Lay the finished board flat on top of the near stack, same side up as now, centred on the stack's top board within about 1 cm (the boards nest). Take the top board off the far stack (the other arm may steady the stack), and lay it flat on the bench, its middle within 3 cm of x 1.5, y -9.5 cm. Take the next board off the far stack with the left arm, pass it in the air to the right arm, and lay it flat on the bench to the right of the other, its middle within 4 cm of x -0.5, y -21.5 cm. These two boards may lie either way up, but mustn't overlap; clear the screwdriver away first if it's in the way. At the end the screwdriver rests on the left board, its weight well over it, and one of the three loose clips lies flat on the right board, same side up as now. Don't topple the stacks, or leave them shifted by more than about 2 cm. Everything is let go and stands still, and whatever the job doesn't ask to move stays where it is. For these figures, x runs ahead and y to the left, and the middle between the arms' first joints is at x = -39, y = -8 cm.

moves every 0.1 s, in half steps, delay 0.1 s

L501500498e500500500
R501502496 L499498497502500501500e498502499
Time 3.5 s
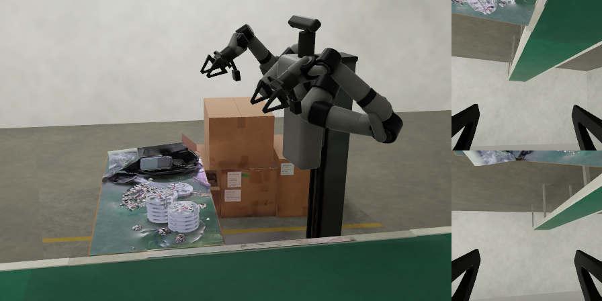C520 R479605765424559474530497405089e559621828 L525604642424560474535505407089e626620643

R501502496 L497496490504498501500e495504496
L494494481508496503500e493506495
L493488472511494506500e491508495
L492486463512492509500e489510494
L492486459514490509500e488512493
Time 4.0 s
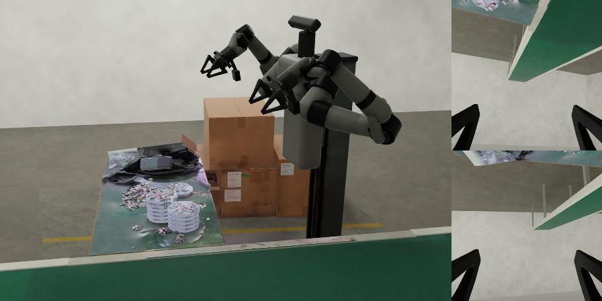C520 R479605765424559474530497405089e559621828 L523603638423559477537513408089e624622642

L491484454516490510500e482514491
L487484453518490509500e479514488
L486486446518488509500e477514487
L484488445520490509500e474516489
L483492443522490510500e471518487
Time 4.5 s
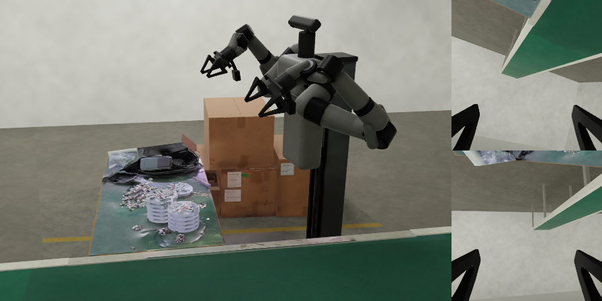C520 R479605765424559474530497405089e559621828 L520602628421558481542529414089e620625640

L479494441524490511500e467518486
L473498445526490510500e463516484
L468502448527492508500e459514483
L463506455528494506500e455512484
L458512459528496504500e451512482
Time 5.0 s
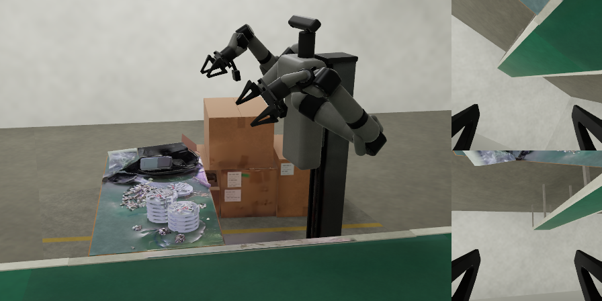C520 R479605765424559474530497405089e559621828 L512603614418556490545553428089e610629636

L450516467529498502500e449510483
L441518474529500502500e444506484
L435520487528504500500e442504485
L429522502527506497500e437500486
L422522514524508494500e435498487
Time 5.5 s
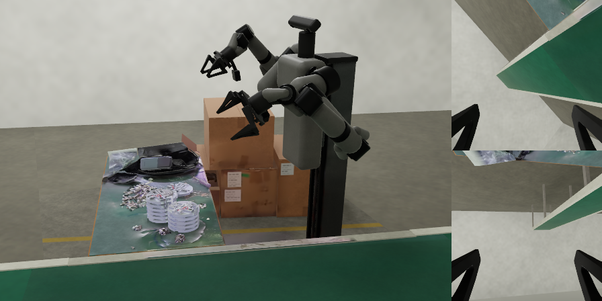C520 R479605765424559474530497405089e559621828 L496611610419558508544570444089e596631632

L419522528522512493500e432492488
L417522540521514490500e431488490
L417522553517516487500e431484492
L418522566512518485500e430480494
L422522578508520484500e431476496
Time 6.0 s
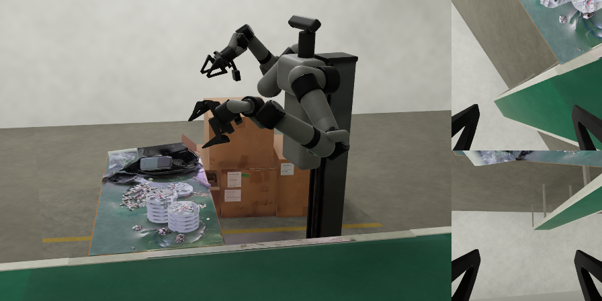C520 R479605765424559474530497405089e559621828 L477619620427563527545574450089e581629630

L427522588506522483500e432472499
L436522594502522482500e435468502
L445522597497522480500e437464505
L455524601493522478500e438460505
L464526600489522479500e442458508
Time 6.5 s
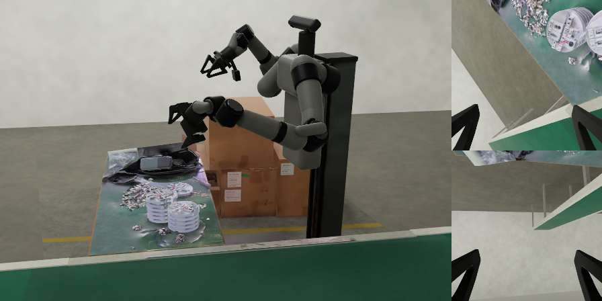C520 R479605765424559474530497405089e559621828 L460629647449575543548566442089e564620630

L475528593484522479500e445456512
L483530587482522479500e448456513
L492532580480522480500e452456514
L500534570477520481500e458456517
L506534560475518482500e462456516
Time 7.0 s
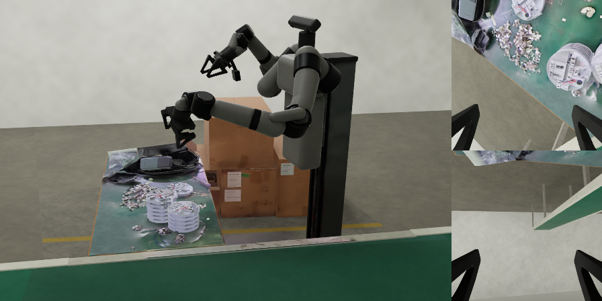C520 R479605765424559474530497405089e559621828 L457640670474589538546546424089e552610633

L510534548473516482500e466458517
L514532537474514484500e470460517
L516530527473514486500e475460516
L517528517473512488500e477464515
L516524510474510489500e479468516
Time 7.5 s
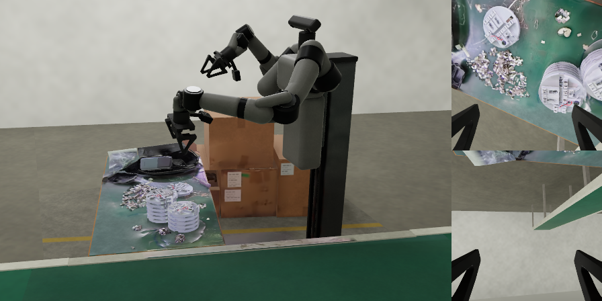C520 R479605765424559474530497405089e559621828 L461649679490597521541524412089e545602637

L515522505478508490500e484470515
L513520500479506492500e487474512
L511514498481506493500e490478511
L508510495485506495500e490482509
L506506496489504496500e493488506
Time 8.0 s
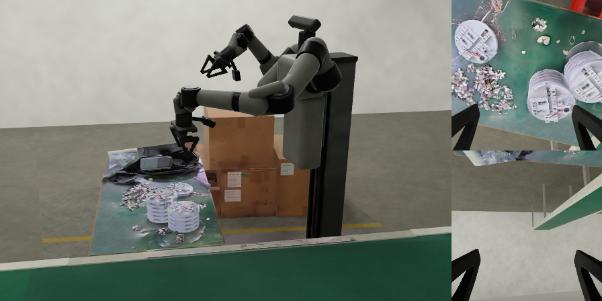C520 R479605765424559474530497405089e559621828 L465655680499600504535504407089e542596640

L504504495492502499500e497492503
Le499496502
hold
hold
hold
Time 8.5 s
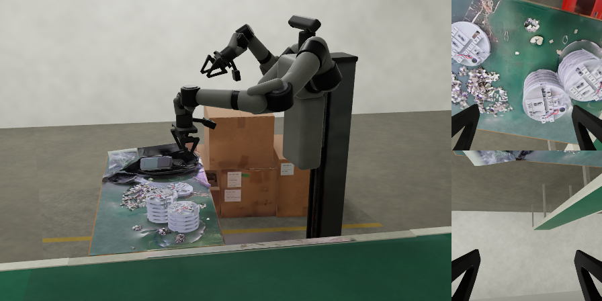C520 R479605765424559474530497405089e559621828 L466656680500600500535500406089e541595641

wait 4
L495514515501496498500
L491528531501492498500
L487542548502490501500e479502522
L486552555502488501500e477504528
L484542545500488500500
L480536548502488501500
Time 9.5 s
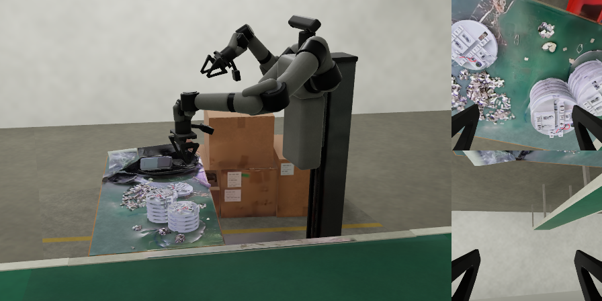C520 R479605765424559474530497405089e559621828 L464665687500600499543499410089e538596645

L483544553502488501500
L486550557502488501500e475520533
L488554557503488499500e474520537
L481548557502486501500
L479542556502486501500
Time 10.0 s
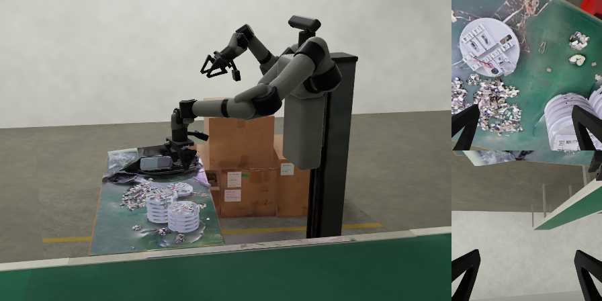C520 R479605765424559474530497405089e559621828 L458676700499600499555500416089e532602654

L485548558502488501500
L487554559503488499500
L488548555503488499500
L495546543502492501500
L500542528
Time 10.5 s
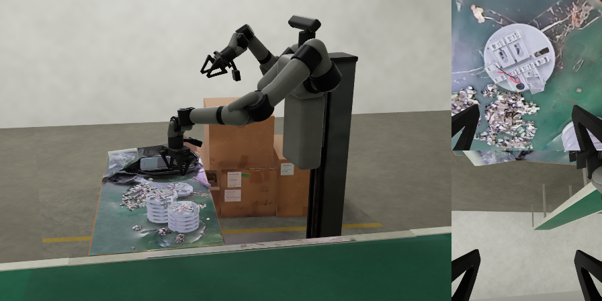C520 R479605765424559474530497405089e559621828 L454687711499600499563500423089e527609662

L505542515503498499500
L504524508
L504518508
L504518506
L505520504
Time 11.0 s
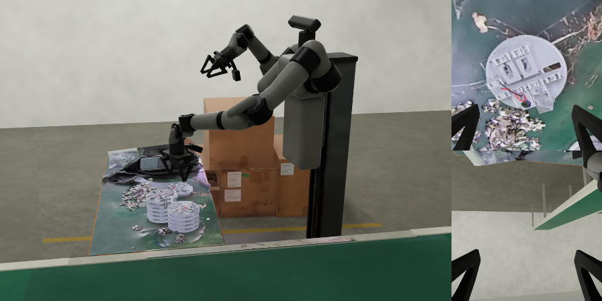C520 R479605765424559474530497405089e559621828 L455694713499600500564501423089e527612665

L506522502
L503516503
L502514505
L501514504
L501516504
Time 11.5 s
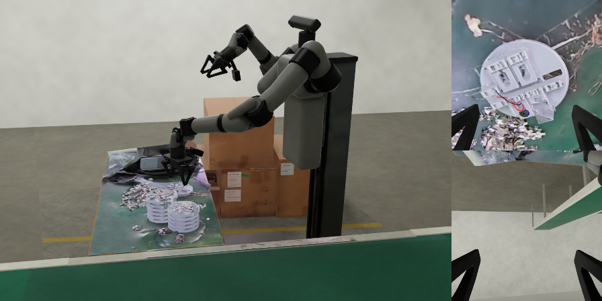C520 R479605765424559474530497405089e559621828 L456697712499600500565500424089e527614666

L502512505
L502506507
L501502504
L501502504
L501502504
L501502504
hold
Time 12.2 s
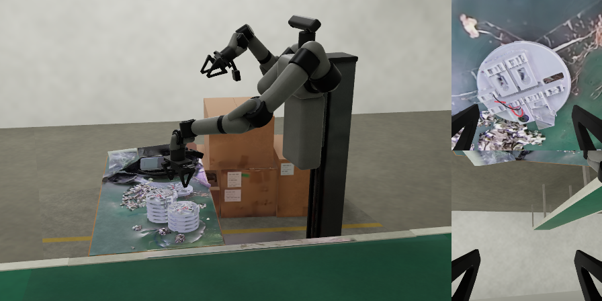C520 R479605765424559474530497405089e559621828 L456699713499600500564500424089e527615667

hold
hold
hold
L502508505
L505518510
L505514510
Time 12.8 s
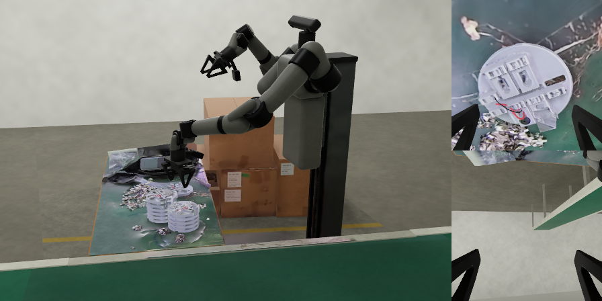C520 R479605765424559474530497405089e559621828 L456701714499600500564501423089e527615667

L504514506
L500514500
L501518498
L500510500
L501508503
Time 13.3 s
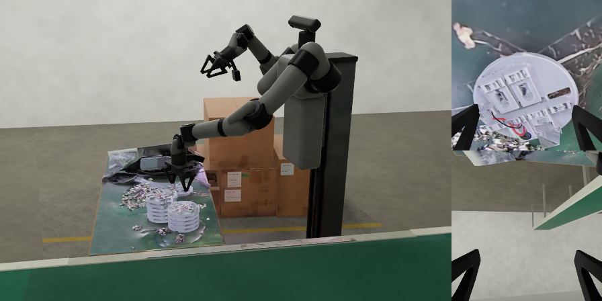C520 R479605765424559474530497405089e559621828 L457704714499600500564500423089e527617669

L499510502
L500510500
L500506500
L500506500
L500506500
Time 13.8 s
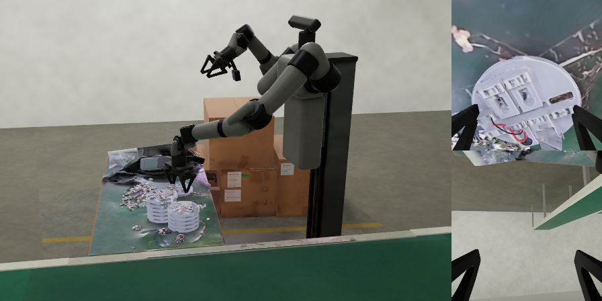C520 R479605765424559474530497405089e559621828 L457705714499600500564500423089e527617670

L500504500500498500460
L500506500500498500460
L505502498500498500460
L505500498500498500460
L505502498500498500460
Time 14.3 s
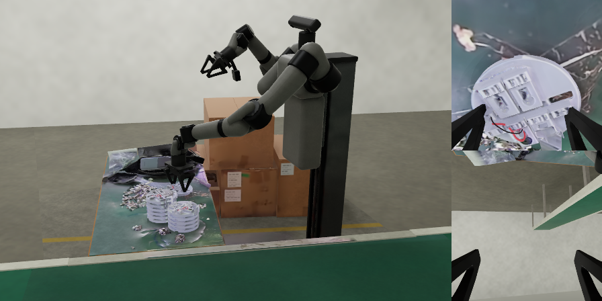C520 R479605765424559474530497405089e559621828 L456705714499600500564500423075e527617670

L503502497500500500460
L503498497
L503496497
L501496496
hold
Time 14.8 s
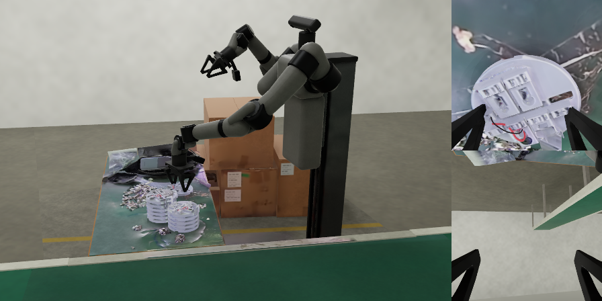C520 R479605765424559474530497405089e559621828 L457705714498600500564501423075e527618669

hold
hold
hold
hold
hold
hold
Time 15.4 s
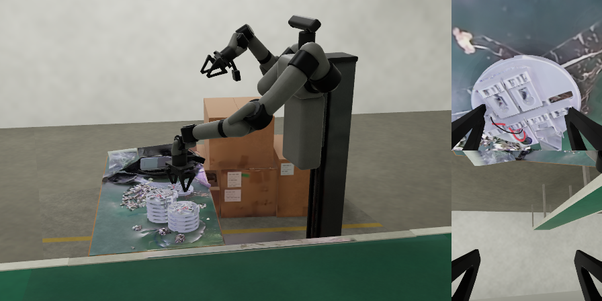C520 R479605765424559474530497405089e559621828 L457705715499600500564501423075e528617667

L501478496500494500490
L500454494500488500490
L502434460498484499490
L502426430497480501490
L508430403496476501490
L511434395496476499490
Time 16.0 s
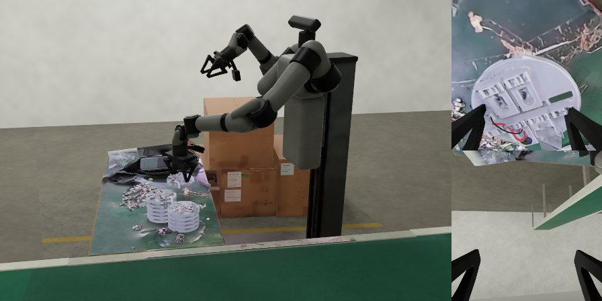C520 R479605765424559474530497405089e559621828 L459690706499600501574502433075e532611657

L508436396498476499490
L505434398497476501490
L505452404497478501490
L504472414497482501490
L503484422500482500490
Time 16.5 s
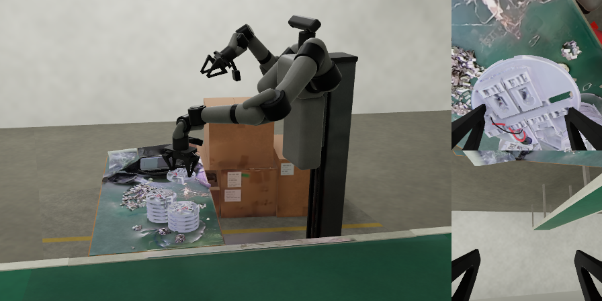C520 R479605765424559474530497405089e559621828 L461678683499600500585500448075e540602643

L504490425500484500490
L503494422499484502490
L503496422499484502490
L503496422500484500490
L502498424502484501490
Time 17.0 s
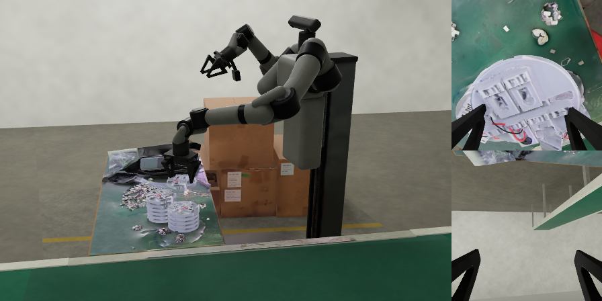C520 R479605765424559474530497405089e559621828 L463677665500600499591500459075e546599638

L502500420499484502490
L501498422499484502490
L503500433500486500490
L503500446502490501490
L501500458501492503490
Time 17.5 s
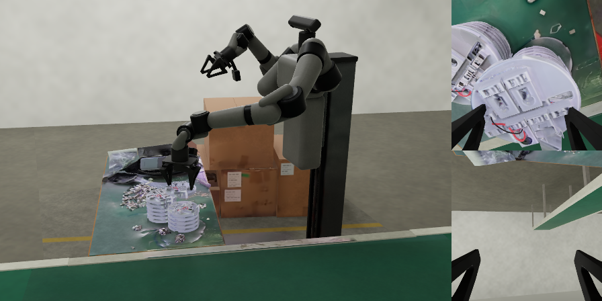C520 R479605765424559474530497405089e559621828 L464676650500600499595500470075e550597635

L499500474499494502490
L503508486
L507514494
L509518493
L510518491500496500490
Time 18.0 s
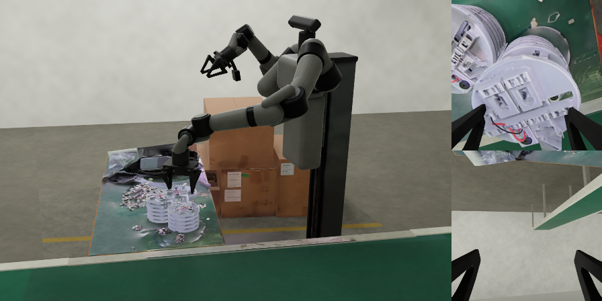C520 R479605765424559474530497405089e559621828 L465678645499600499596501473075e551598634

L504512495
L501510498
L498512499
L498516499
L498514499
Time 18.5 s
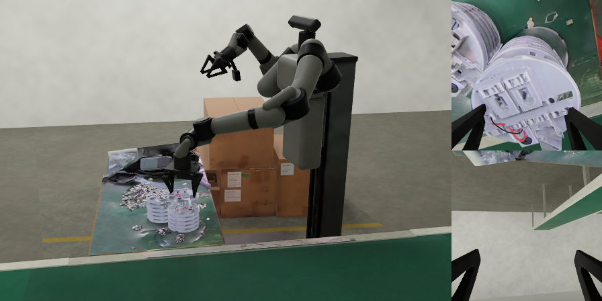C520 R479605765424559474530497405089e559621828 L466681645499600500597501474075e552599634

L499508496
L496504499
L496502499
L496502499
L496502499
hold
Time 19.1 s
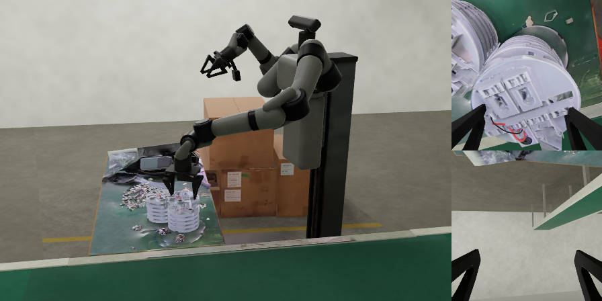C520 R479605765424559474530497405089e559621828 L466682644499600500597500475075e552599634

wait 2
L500502500
L502502501
L502508501
L502514501
L502518501
L502518501
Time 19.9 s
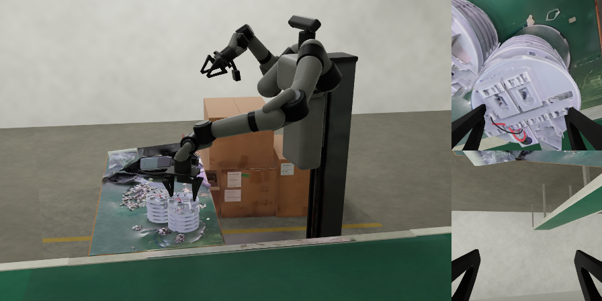C520 R479605765424559474530497405089e559621828 L466684644499600499597501475075e551600634

L501516503
L502514501
L499508502
hold
hold
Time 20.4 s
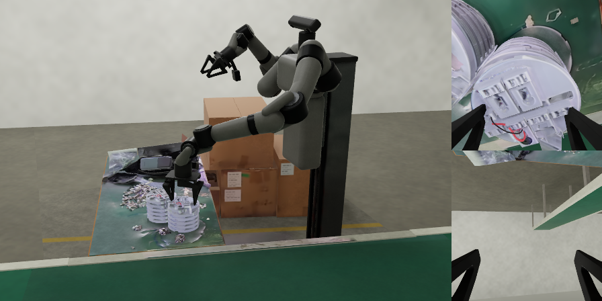C520 R479605765424559474530497405089e559621828 L466687644499600499597501475075e551602635

hold
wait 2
L500498500500500500515
L500498500500500500515
L500498500500500500514
hold
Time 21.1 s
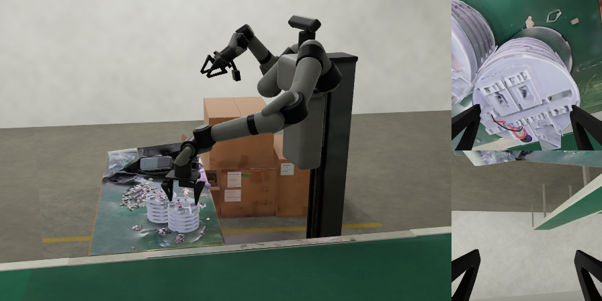C520 R479605765424559474530497405089e559621828 L466687644499600500597501475088e551602634

hold
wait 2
L501476498500496500500
L501452498500492500500
L481440517500484500500
L456436527498478499500
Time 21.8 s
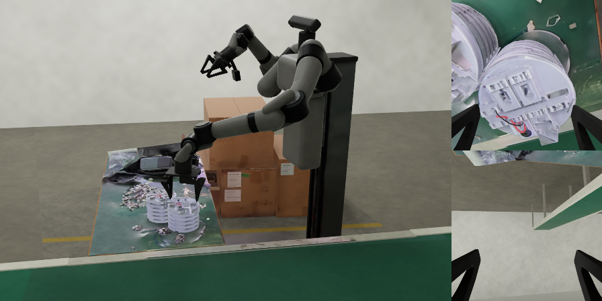C520 R479605765424559474530497405089e559621828 L465681644499600499598500481088e550601635

L443462545501480498500
L433482561504488501500
L438498554502488501500
L445502546500486500500
L452502544501488498500
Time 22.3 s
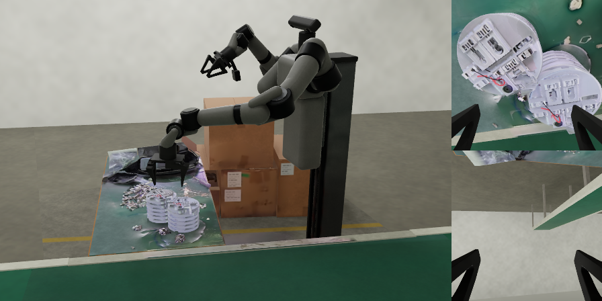C520 R479605765424559474530497405089e559621828 L451675655498600499600501495088e540600643

L460502539501492498500
L468502529501492498500
L487512519
L502520511
L509524505e499500502
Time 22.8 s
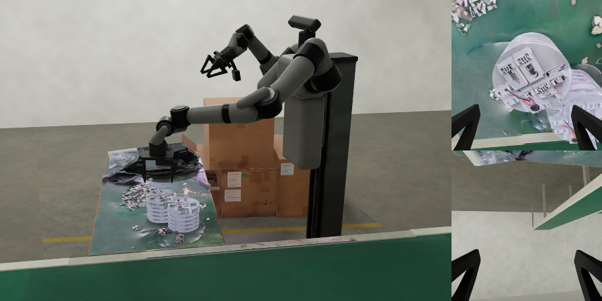C520 R479605765424559474530497405089e559621828 L444676661499600500600501500088e533602650

L508522501e499496502
L504514499
L499510502
L499512504
L499516502
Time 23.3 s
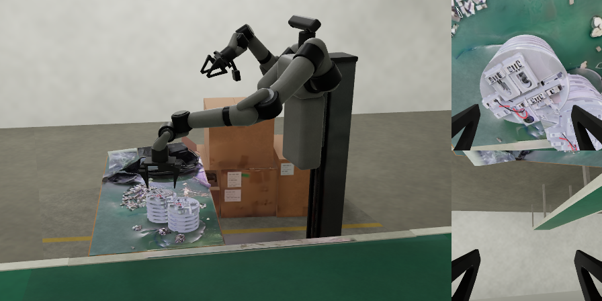C520 R479605765424559474530497405089e559621828 L446681661500600499600500500088e533603650

L499512502
L499508502
L499504502
hold
hold
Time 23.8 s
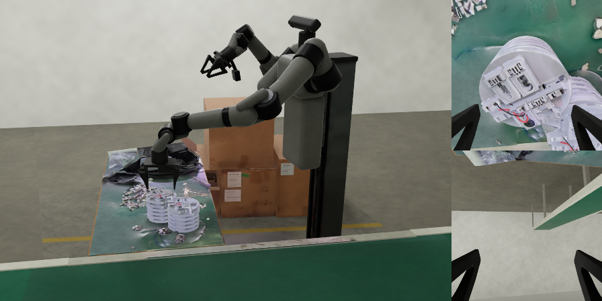C520 R479605765424559474530497405089e559621828 L446682661500600500600500500088e533604651

L499512502
L499522502
L502526501
L500516500
L498510499
L497510501
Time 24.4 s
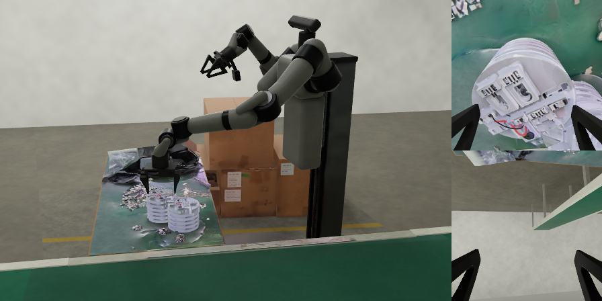C520 R479605765424559474530497405089e559621828 L446686661500600499600500500088e532606652

L499514502
L500512500
L498506499
L500506500
L500506500
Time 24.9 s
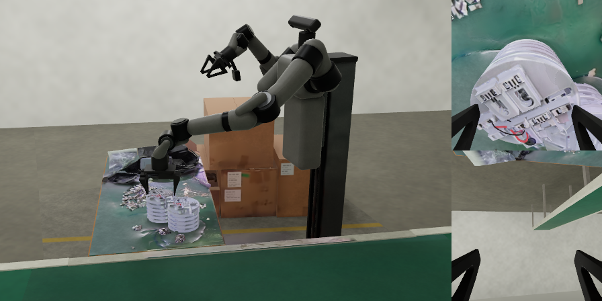C520 R479605765424559474530497405089e559621828 L446688661500600499600500500089e532606653

L500506500499500502460
L500504500499500502460
L502504501502500501460
L503506499500498500460
L502506501500498500460
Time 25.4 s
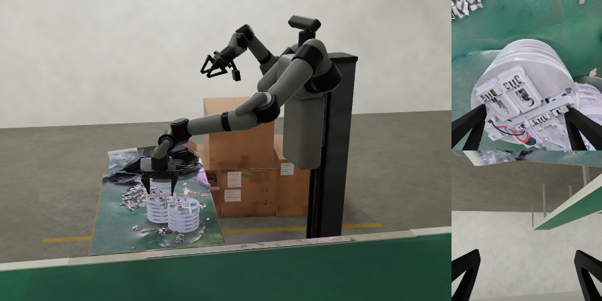C520 R479605765424559474530497405089e559621828 L445688661500600499600500500075e532606653

L500504500502500501460
L500502500
L502500501
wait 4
L499474502
L499448502
L518448521498506499490
L531454537496512499490
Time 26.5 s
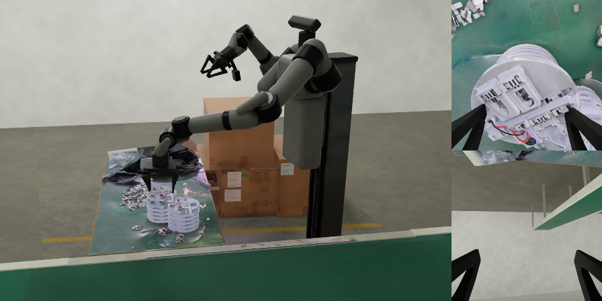C520 R479605765424559474530497405089e559621828 L446683664498600500600502498075e534605650

L534472540499512497490
L537488539499512497490
L543500539499514497490
L545504551499516497490
L526498533498510499490
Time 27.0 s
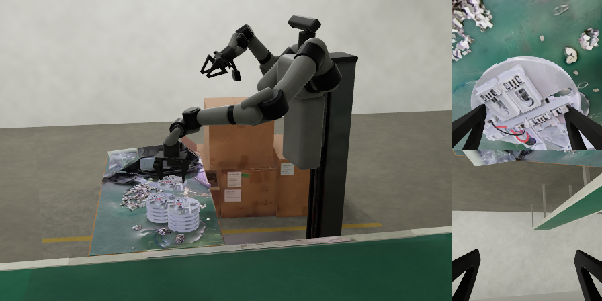C520 R479605765424559474530497405089e559621828 L456681677499600500599501484075e538602646

L525508530498510499490
L531516537498512499490
L541526551498518499490
L524514532500512500490
L520518527498510499490
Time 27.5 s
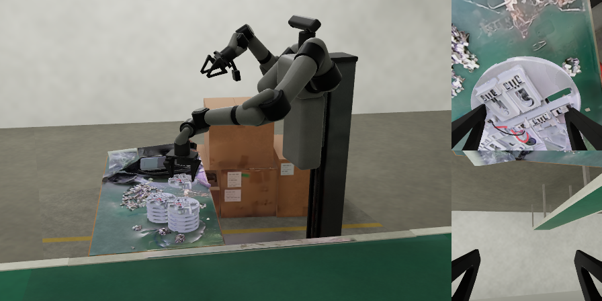C520 R479605765424559474530497405089e559621828 L464685688500600501596501473075e539604646

L526530535498514499490
L535538549498518499490
L524526539500512500490
L517522534500512500490
L516528527497512501490
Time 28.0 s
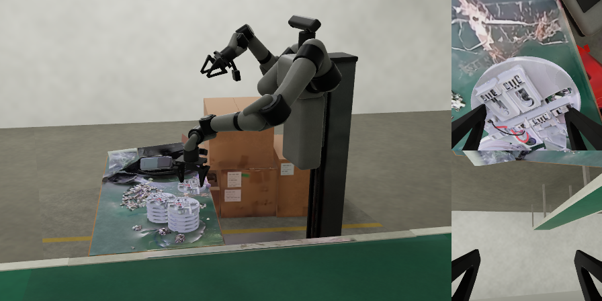C520 R479605765424559474530497405089e559621828 L470694695500600501593500464075e539608647

L519530530498512499490
L514520524500508500490
L505520508
L499522497
L499522497
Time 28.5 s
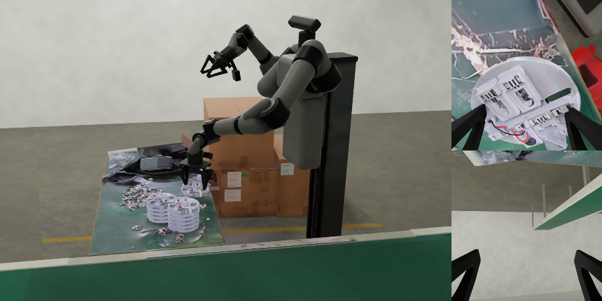C520 R479605765424559474530497405089e559621828 L472699700499600501591502459075e538611649

L501518498
L500514500
L499512497
L501514498
L499514497
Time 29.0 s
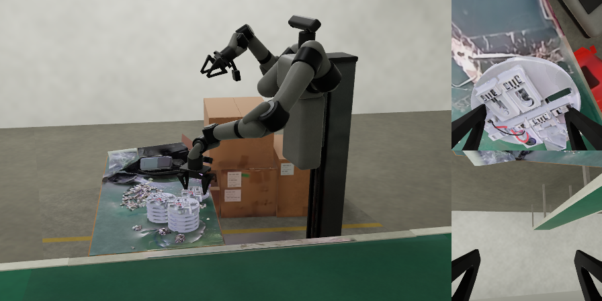C520 R479605765424559474530497405089e559621828 L473703700499600501591502459075e538613650

L499510497
L499504497
hold
hold
hold
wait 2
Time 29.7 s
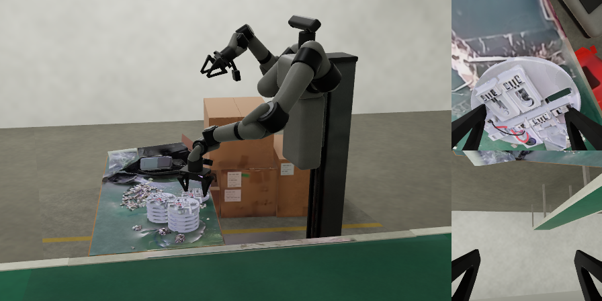C520 R479605765424559474530497405089e559621828 L473705700499600501591501459075e538614651

L499500497498500499515
L501500498498500499515
L501500498498500499514
hold
hold
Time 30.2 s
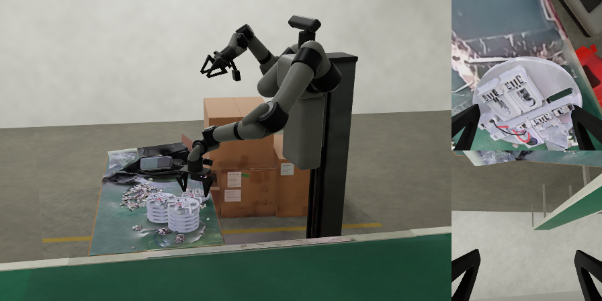C520 R479605765424559474530497405089e559621828 L472705701499600500591501458088e538614651

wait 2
L499478497500494500500
L498454495500486500500
L480430473502478501500
L462424446502470501500
L446424421500466500500
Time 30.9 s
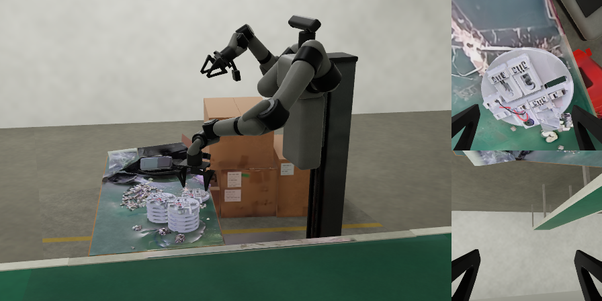C520 R479605765424559474530497405089e559621828 L471697698499600500595501468088e538611649

L447432419498468499500
L452446433500472500500
L459458438500474500500
L464466442501476498500
L461474443501478498500
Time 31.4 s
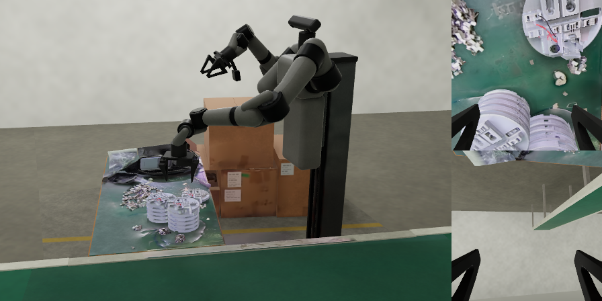C520 R479605765424559474530497405089e559621828 L458683679500600499600500494088e537604647

L454480445502478501500
L452484451502480501500
L456490458502482501500
L460496464502484501500
L466498471502486501500
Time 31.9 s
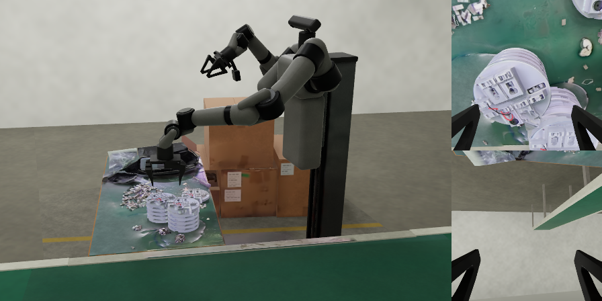C520 R479605765424559474530497405089e559621828 L448680664500600499599500513088e534603650

L473496480502490501500
L489506494
L499514504
L504518506
L501516504
